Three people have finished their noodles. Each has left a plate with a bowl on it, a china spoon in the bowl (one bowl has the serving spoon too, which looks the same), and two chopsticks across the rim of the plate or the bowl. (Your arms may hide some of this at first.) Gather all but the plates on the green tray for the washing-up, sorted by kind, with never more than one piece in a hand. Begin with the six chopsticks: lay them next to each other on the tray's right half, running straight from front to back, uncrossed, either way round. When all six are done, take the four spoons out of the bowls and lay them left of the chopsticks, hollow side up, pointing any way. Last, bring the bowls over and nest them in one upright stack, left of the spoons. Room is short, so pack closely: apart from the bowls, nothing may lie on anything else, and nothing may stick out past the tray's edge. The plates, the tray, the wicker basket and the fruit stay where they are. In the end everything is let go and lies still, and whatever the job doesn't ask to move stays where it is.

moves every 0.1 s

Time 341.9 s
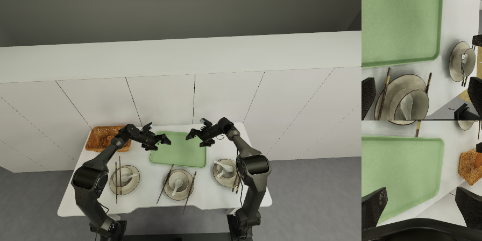C550 R508700374435576508424435506099 L468697368565576508576436491100

R500499491499501496460 L490499497500497501500
R500498482498503492460 L481499494499493501500
R501500471497505487460 L470497491499489502500
R502501465498506484460 L463494491500487502500
R503506464499507483467 L460493490501485503500
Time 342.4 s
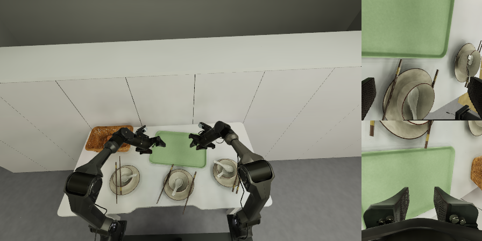C550 R508702364448585507416447512029 L459698363562578512578438501100

R504511465499508482484 L459494490501485503500
R504517468500509482500 L459495490501484503500
R505521470501509482500 L459495490502484503500
R505525474503509483500 L459496489502484503500
R504528478504509483500 L459496489502484503500
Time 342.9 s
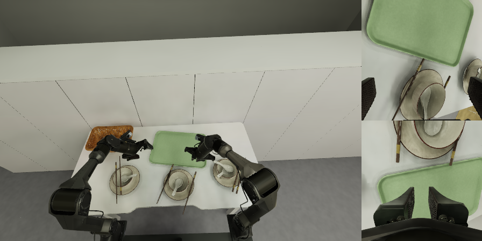C550 R509711350472595510407471521020 L442697358554581523579442517100

R504530482505509483500 L458496489502484504500
R503531486506510484500 L458496489503484504500
R503534489507510484500 L458496489503483504500
R503537492507510484500 L458497489503483504500
R504540494507509483500 L458497489503483505500
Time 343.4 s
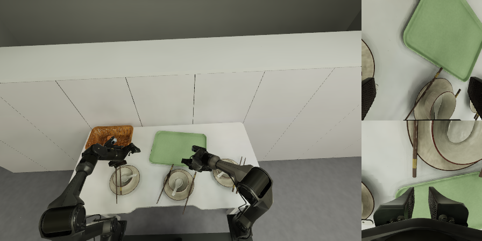C550 R510725344497598520405491531020 L425696352544583535577446534100

R504540496507509483500 L458497489503484505500
R503526499506506489500 L457497488503484506500
R503513500504504495500 L457498488503483506500
R502503501 L457498487503483506500
R502501501 L457498488503483506500
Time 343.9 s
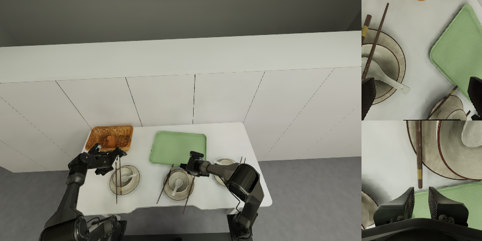C550 R511733343510596525407500537020 L408696346529585544571450549100

L457498488503483507500
R502501500 L457498487503483508500
L457498487502483508500
L456497487502483508500
L456497487502483508500
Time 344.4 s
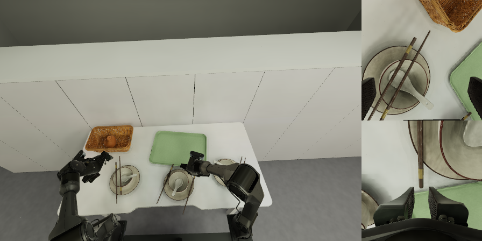C550 R511733343510596525407500537020 L391696340510587549563456564100

L456498487501483509500
L457498486501483509500
L456498486500483509500
L456498486500483508500
L456498486500483508500
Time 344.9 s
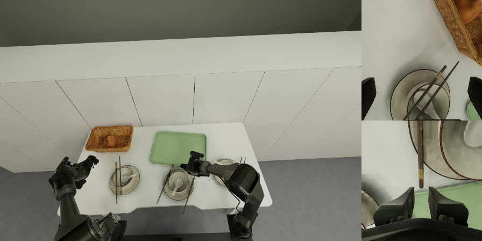C550 R511733343511596525407500537020 L374697333490588547551464578100

L456498486499483508500
L456500486498483507500
L469499492499488505500
L470498494500490505500
L470496495500490505500
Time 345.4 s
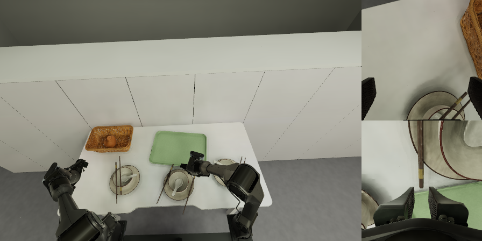C550 R511733343511596525407500537020 L361698327477589540537470588100

L470497495500490505500
L477496497501493505500
L480496498501494504500
L482496499501494504500
L482497499501494504500
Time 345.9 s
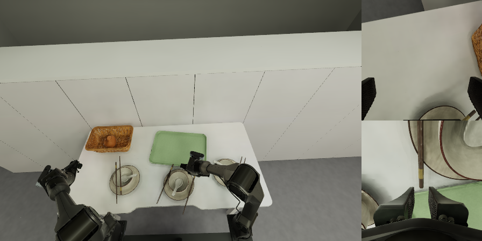C550 R511733343511596525407500537020 L354699325471589536530472591100

L483497499501495504500
L484497499501495503500
L485496500501496503500
L485496500501496503500
L486496500501496503500
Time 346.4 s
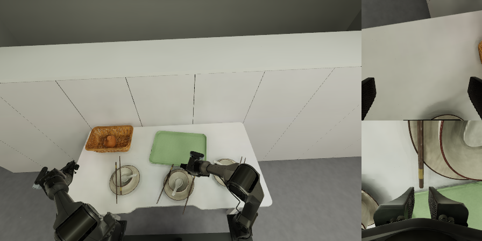C550 R511733343511596525407500537020 L350700323468589533525474593100

L488495501502497503500
L491495502502498503500
L493494503502499503500
L494495504502499503500
L494495503502499503500
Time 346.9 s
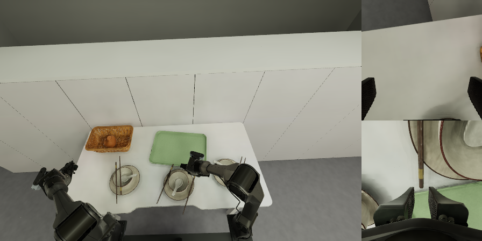C550 R511733343511596525407500537020 L349700322467588533524474594100

L494495503502499502500
L495496502
L497497502
L499498502
hold
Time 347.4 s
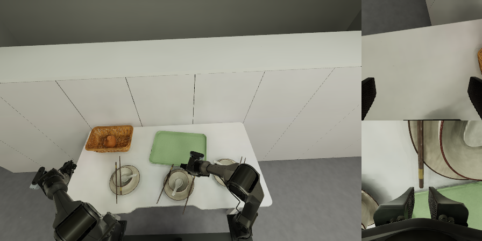C550 R511733343511596525407500537020 L348699323465587534524473593100

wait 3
R500513501
R501526502500499499500
R501527501
R501520501
R500509502
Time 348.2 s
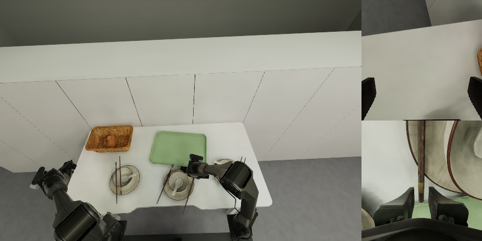C550 R511741343511596525406501535020 L348699323465587534524473593100

R500503502
hold
hold
hold
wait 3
R500500500500500500480
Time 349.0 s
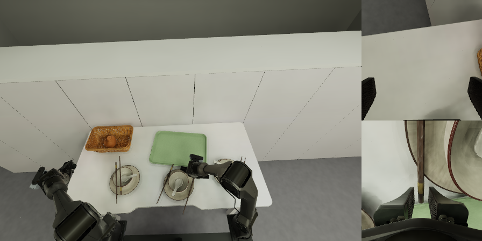C550 R511742343511596526407501536014 L348699323465587534524473593100

R500500500500500500480
R500500500500500500493
R500500500500500500493
R500500500500500500493
R500490500
R500480500
R500466500
R498456500
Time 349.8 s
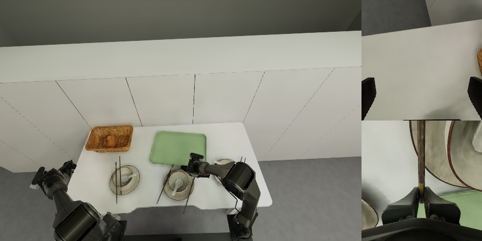C550 R512736343512596526407502536007 L348699323465587534524473593100

R499457507
R501462512
R505476524500498501493
R508487533500497501493
R509494539500496501493
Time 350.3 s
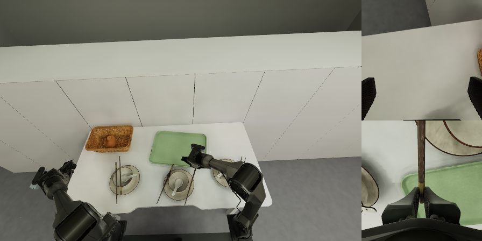C550 R514726353511596527406501535007 L348699323465587534524473593100

R509500541500495501493
R508502541500495501493
R507503542500495501493
R505503543500495502493
R505503543500495502493
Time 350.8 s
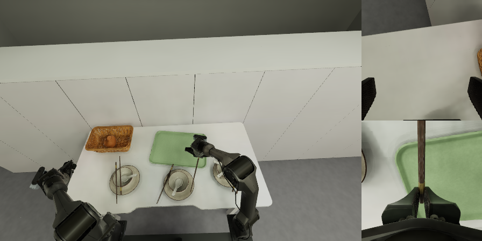C550 R519729369511596526405503530007 L348699323465587534524473593100

R505504542501495502493
R506504542501495502493
R506504542501495501493
R506505543501495502493
R506505542501495501493
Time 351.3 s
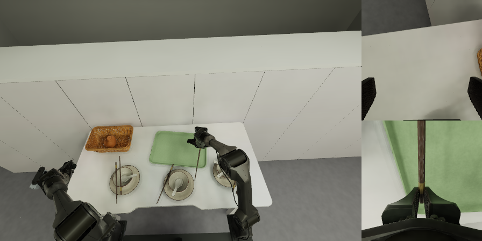C550 R523733387508596527403502524007 L348699323465587534524473593100

R507506541500495501493
R507507540500496501493
R507508539500496501493
R503504525500497501493
R502504523500497501493
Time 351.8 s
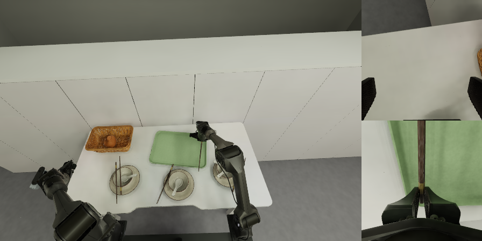C550 R527738402508596527402502519007 L348699323465587534524473593100

R501504522500497501493
R502504523500497502493
R501501515
R500501512
R499502511501498501493
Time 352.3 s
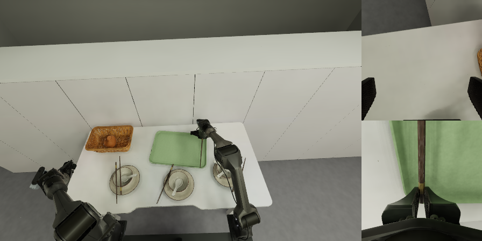C550 R528742409507596527401502517007 L348699323465587534524473593100

R498502511
R498501510
R498500510
R499499509500498502493
R499499508
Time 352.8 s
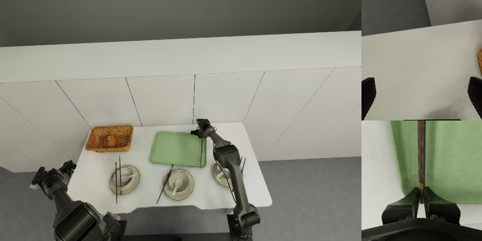C550 R529745412507596527401503515007 L348699323465587534524473593100

R499499508
R497498505
R496496503
R496495502
R496494502
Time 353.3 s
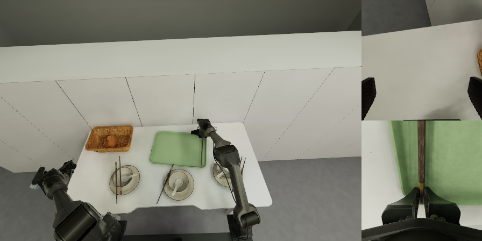C550 R530746413506596526401502515007 L348699323465587534524473593100

R496493502
R496493502
R497494502
R498496501
R499497501
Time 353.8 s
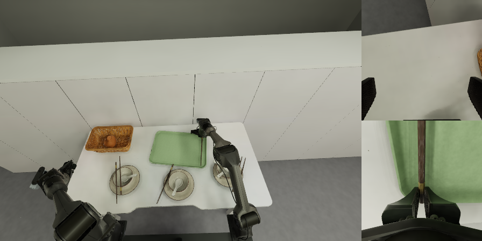C550 R529745414505596527401501514007 L348699323465587534524473593100

R500498500
R500498500
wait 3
R501502501
R501506501
R502507500
R502508500
R502507500
R501505501
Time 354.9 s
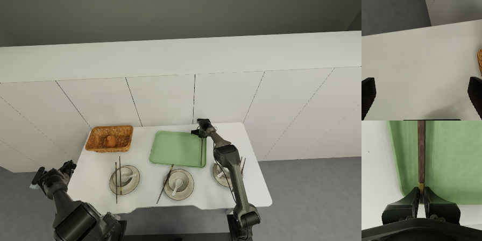C550 R529746414505596527401501514007 L348699323465587534524473593100

R500504501
R500504501
R500504501
R500504501
R500504501500499500514
R500503500500499500507
R501503500
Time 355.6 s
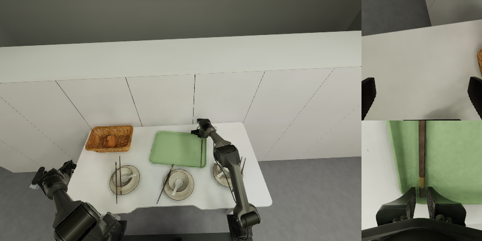C550 R529746414505596527401501514015 L348699323465587534524473593100

R500502499
R500503499
R500502499
hold
R500490499
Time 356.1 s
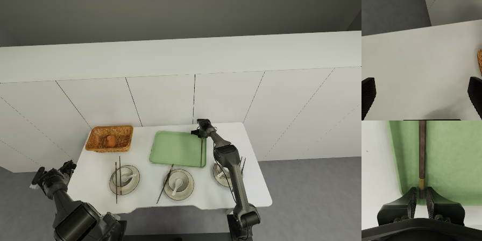C550 R529747414504596527401501514014 L348699323465587534524473593100

R500479499
R493472492500501500500
R486464486500502500500
R477467479501503500500
R471475471500504500500
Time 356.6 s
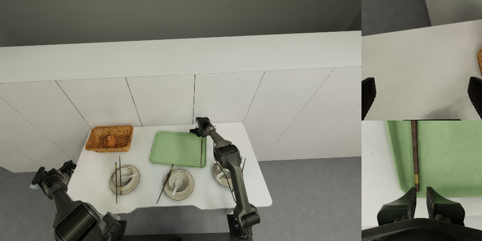C550 R525739409504596526401500516014 L348699323465587534524473593100

R469482468499504499500
R470485468499504499500
R471485469500504499500
R472485469500504499500
R472486469501504499500
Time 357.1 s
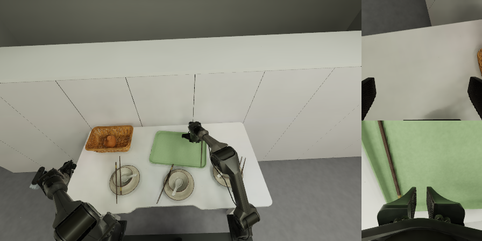C550 R513735396506597523402501520014 L348699323465587534524473593100

R472486469501504499500
R472487469501505499505
R471487469501505499505
R472488468501505499500
R472489468501504499500
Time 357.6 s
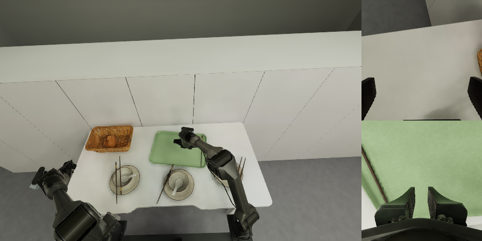C550 R500732383507597523403501526018 L348699323465587534524473593100

R473489468501504499500
R473490468502504499500
R473490468502505499500
R474490468502505498500
R474491468502505498500
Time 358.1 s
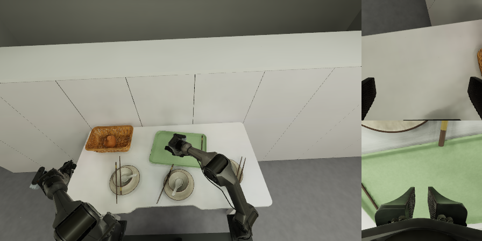C550 R487731370508597524405500531018 L348699323465587534524473593100

R474491468502504499500
R483491479502503499500
R486493481502503499500
R487494483502503499500
R487494484503503499500
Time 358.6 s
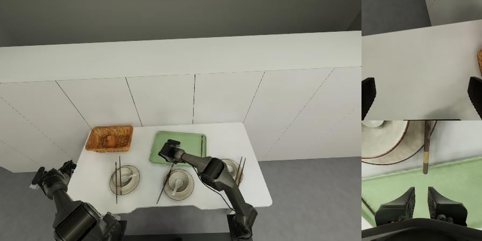C550 R479730360509597524406500534018 L348699323465587534524473593100

R489494487502502499500
R494500493
R498504497
R500507499
R500509500
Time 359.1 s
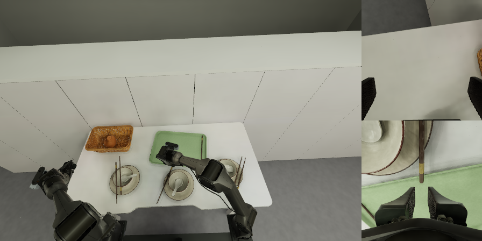C550 R477731357509597525407500536018 L348699323465587534524473593100

R500510500
R500509499
R500509499
R500507499
R500505499
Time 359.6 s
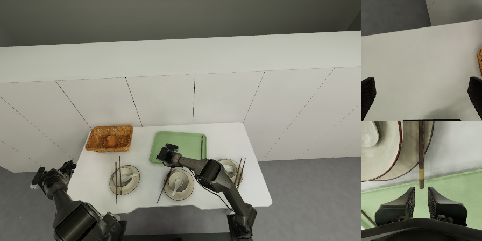C550 R477734357510596524407500536018 L348699323465587534524473593100

R500502500
hold
hold
hold
hold
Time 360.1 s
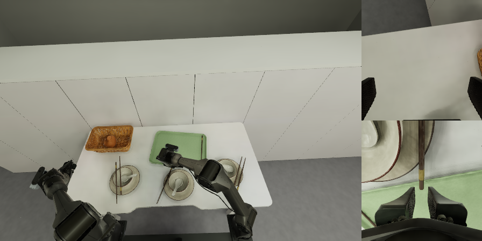C550 R476735357510596525407500536018 L348699323465587534524473593100

hold
hold
hold
hold
R500509500501501500500
R500518499
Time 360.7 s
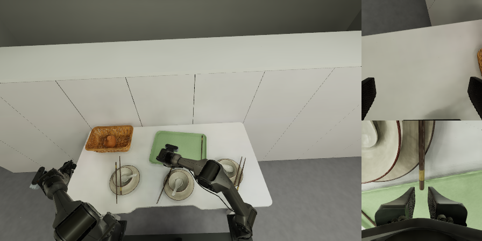C550 R477736357511596526407501536018 L348699323465587534524473593100

R500520499
R499518500
R499510500
R500504500
hold
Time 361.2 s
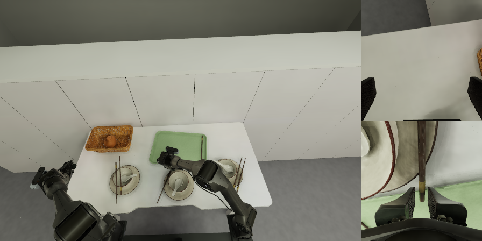C550 R477741357511596526407501537018 L348699323465587534524473593100

hold
hold
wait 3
R500499500500500500482
R500499501500500500482
R500499500500500500493
